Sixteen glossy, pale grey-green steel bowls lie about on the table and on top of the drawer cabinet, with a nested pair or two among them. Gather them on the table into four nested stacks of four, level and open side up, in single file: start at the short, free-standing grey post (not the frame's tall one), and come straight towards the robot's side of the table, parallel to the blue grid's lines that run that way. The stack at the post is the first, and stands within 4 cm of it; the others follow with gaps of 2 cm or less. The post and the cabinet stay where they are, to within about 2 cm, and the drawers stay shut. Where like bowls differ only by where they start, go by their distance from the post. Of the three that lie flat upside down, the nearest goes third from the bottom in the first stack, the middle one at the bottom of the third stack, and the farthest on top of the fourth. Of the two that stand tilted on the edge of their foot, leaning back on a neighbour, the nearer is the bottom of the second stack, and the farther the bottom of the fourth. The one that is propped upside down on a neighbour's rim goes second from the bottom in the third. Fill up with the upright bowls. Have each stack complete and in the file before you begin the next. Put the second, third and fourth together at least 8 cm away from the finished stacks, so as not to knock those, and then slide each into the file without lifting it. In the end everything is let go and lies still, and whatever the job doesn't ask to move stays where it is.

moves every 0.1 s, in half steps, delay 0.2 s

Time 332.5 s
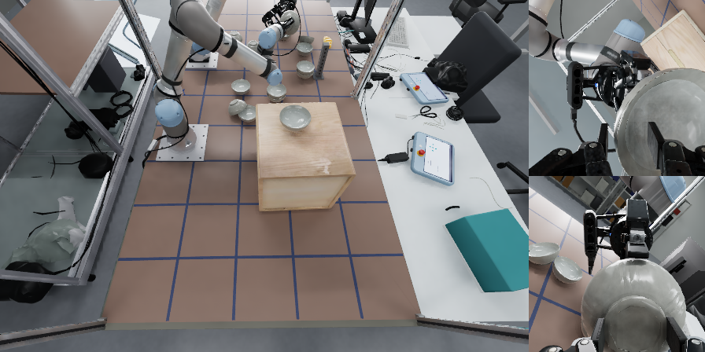C561 R533669580537526589573432490057 L529663591480495402560579484030

L500498498500500498487
L500498498500502500487
R498498500502498498518 L500498498502502500487
R498498500502498498518
R496496494500498500518 L502502506
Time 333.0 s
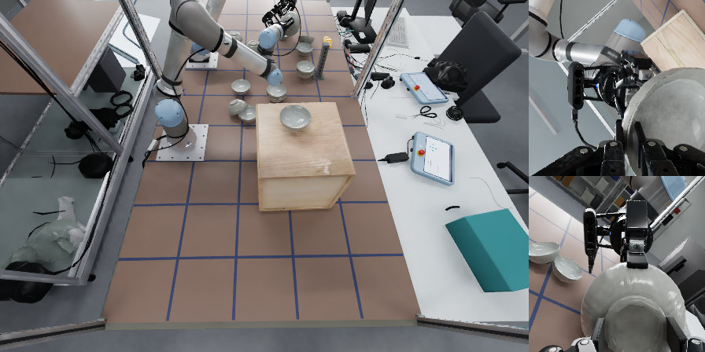C561 R533669580537526589573433490057 L529663590480495402560578484012

R494494486500500500518 L506504512
R494498450494504508480 L512516530504498492490
R496498416490508516465 L518530546508496486490
R516518376480518532465 L508546520516494472490
R533536346472524546465 L498558488522494460490
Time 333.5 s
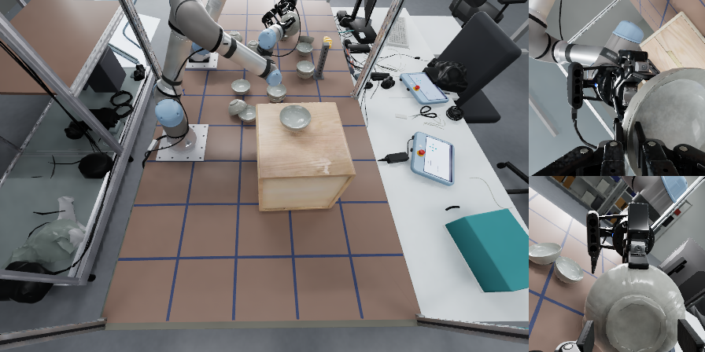C561 R532669577537528589574433490075 L530663592480497402561578485012

R555558328464536558479 L478564440534494442490
R573576316458544566495 L464564402542494426490
R583588314452554572500 L458562382548498418490
R591596314448560576500 L456556374552502412490
R597598318446570574500 L464556378554506412490
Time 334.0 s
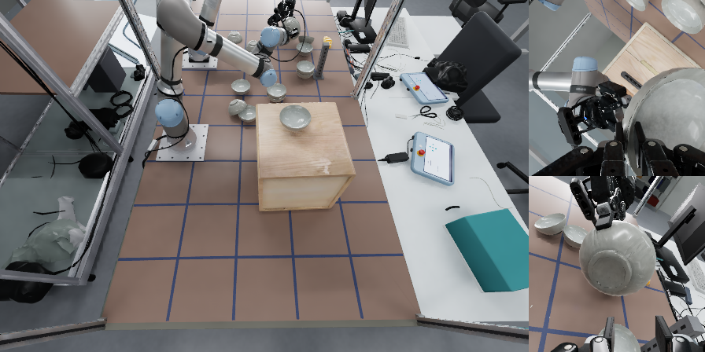C561 R539677553539552576588454486040 L528673586485517403580560498012

R599598320444576572500 L472556382556510414490
R601600322442582566500 L502566404558516414490
R603604322440586562500 L528574424562522414490
R603608324438588554500 L562574466568528414490
R605610324438590548500 L590572502572534414490
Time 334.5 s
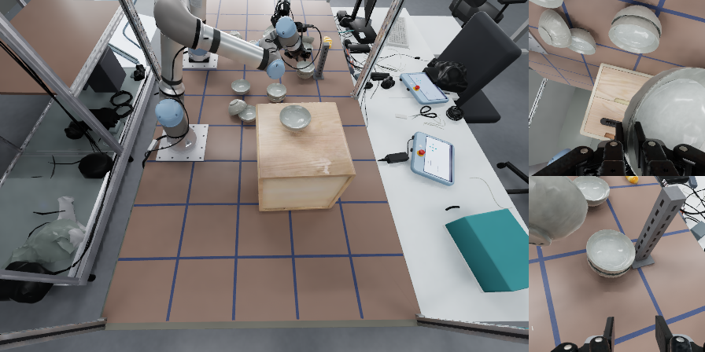C561 R553690530537581546591479464040 L524682570494546412597522504012

R603614328438588540500 L610566538576540418490
R603616332440586532500 L622560564580546420490
R597626340442580524500 L632562582584552426490
R593636348446574518500 L636566592586556432490
R574630378458556512500 L636584594588560440490
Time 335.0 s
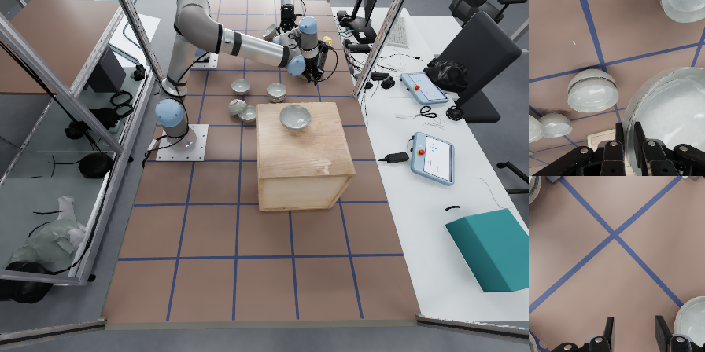C561 R570709502524597498568482429040 L538694571507578438595476482012

R556622408470540506500 L634602594590562446490
R536594438482524504500 L606610576574552460490
R522570462490514502500 L578612556560542470490
R514544478494506500500 L548590534540528482490
R508524486 L528570520524516490490
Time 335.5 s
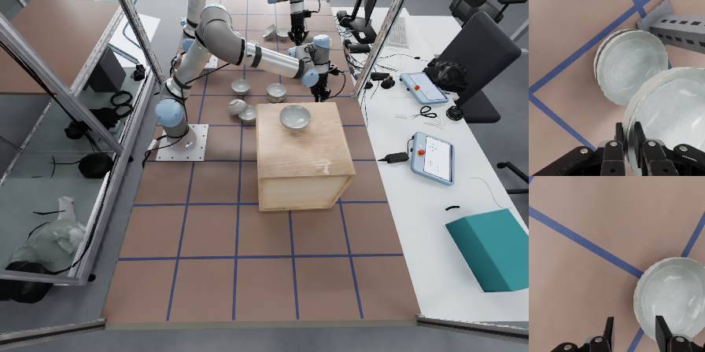C561 R579725487516596477552472419040 L555706583518593469577467446012

R504512492 L512546510512508496490
R502506494 L506528506506504498490
R502504496 L502514504
R500504496 L502508502
R500504496 L502504502
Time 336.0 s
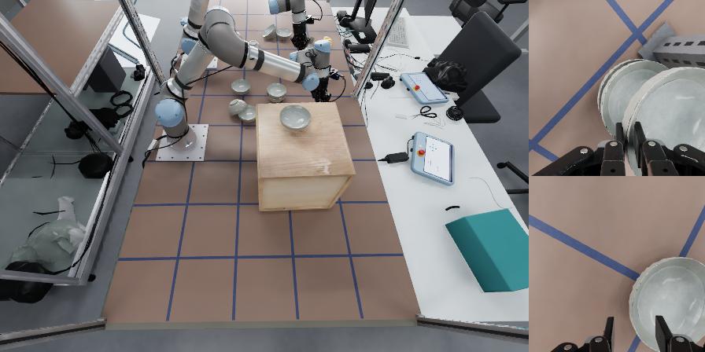C561 R580729486516596475550471419040 L559716586521596480570470435012

hold
hold
hold
hold
hold
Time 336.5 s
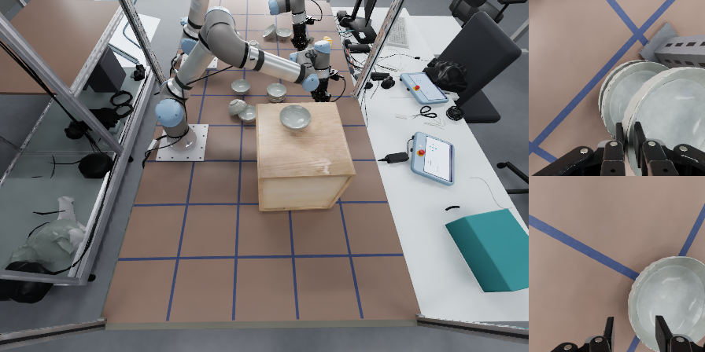C561 R580730485516595475550470419040 L559717587521596480570471435012

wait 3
R504508498 L498510500
R506518494 L498522502
R508534488 L498538502
R512546484 L496552502
R510550482 L498556502
R510552484 L498554502
R508542486 L498544502
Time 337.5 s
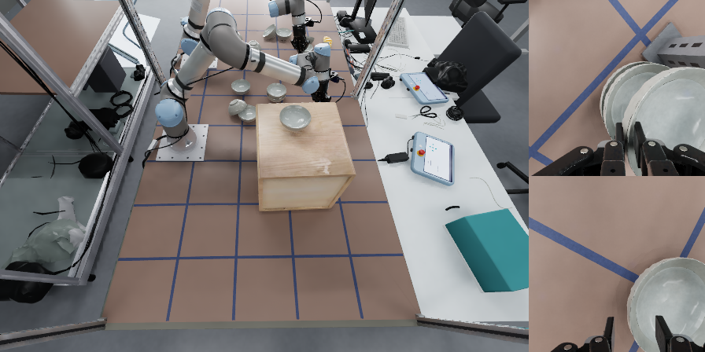C561 R581734483516595475550470419040 L560721587522596480570471435012

R506534490 L498534502
R504522494 L498524500498500498519
R502514496 L498516500498500498519
R500508498500500500460 L498510500498500500519
R500504500500500500460 L498506500500500500519
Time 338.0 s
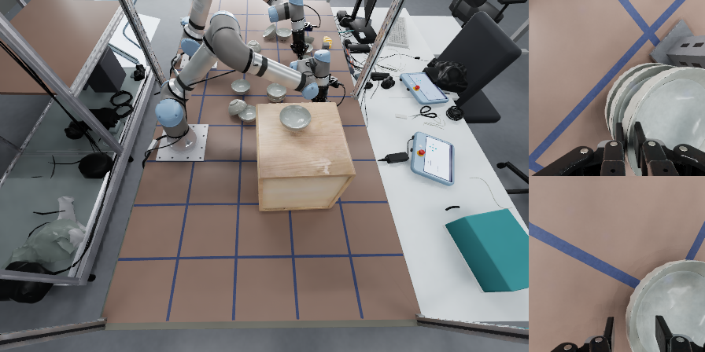C561 R582739482516595475550470419040 L559726587522595480570470435012

R500502500500500500460 L496496502500500500509
L496488504
R500500500500500500475 L490458514500502500509
R500500500500500500489 L484426522500504500509
R500500500500500500489 L492408562502518502508
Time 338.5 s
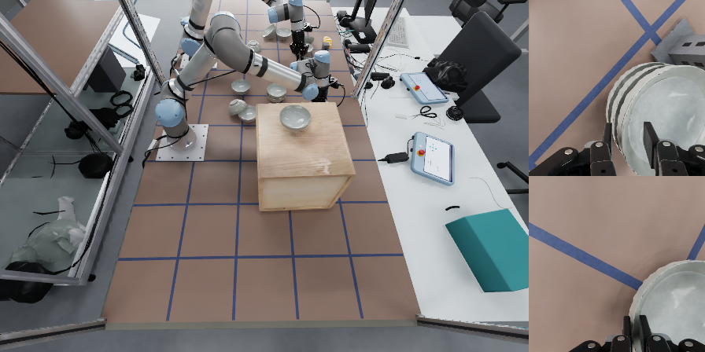C561 R582740482516595475550470419011 L559726587522595480569470435031

R500500500500500500489 L502396598502532502508
R500492500 L519406644502550502500
R500484500 L533418678502564502500
R492452504500494502490 L545436700500576502500
R484418508502488504490 L553452714498584502500
